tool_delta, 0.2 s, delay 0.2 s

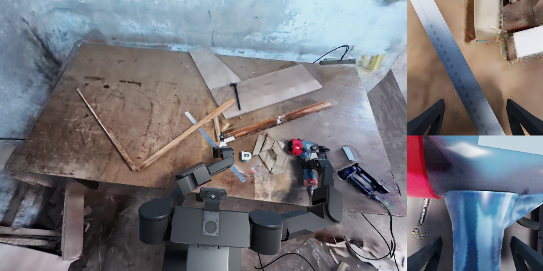R 666 1232 492, 0 90 43, 100 -1 1, 75. L 131 1247 573, -12 88 47, 99 5 14, 68. Camera 1271, 2 88 48, 100 -2 0

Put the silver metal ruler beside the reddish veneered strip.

R501498466500503500501 L498500502500500500501
